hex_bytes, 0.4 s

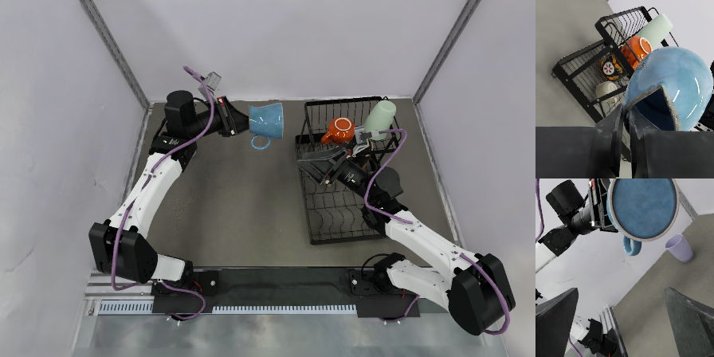R 76 640 406, -79 -26 55, 24 70 68, 84. L -64 620 517, 82 16 55, 50 -67 -55, 4. Camera 962, -3 88 48, 100 3 0

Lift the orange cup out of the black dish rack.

8E883886D5A572A7BC0077B35C485FA396CD983FFF
